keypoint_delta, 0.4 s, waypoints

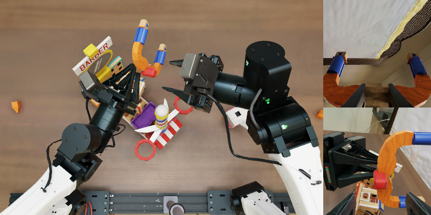R 27 513 224, -88 30 35, 29 -23 93, 52. L -57 553 255, 49 -25 84, -32 -94 -9, 24. Camera 896, 1 96 29, 100 -1 0

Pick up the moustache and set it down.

R469510513501497505498498496 L502491499508505495500474494
